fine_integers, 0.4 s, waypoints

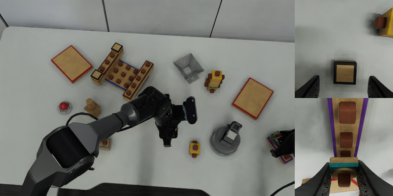R 321 -406 45, 43 26 -87, -54 84 -2, 30. L 326 -65 46, 3 -26 -96, -100 -8 -1, 57. Camera 28 -14 943, 40 4 -92, 9 -100 0
32102,-40648,4502,-7509,25211,1754,3022,32639,-6527,4622,21735,-19985,2981,5658

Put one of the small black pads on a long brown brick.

31975,-40665,4383,-7321,25256,1776,0,32484,-7069,1723,21746,-19976,2960,5776
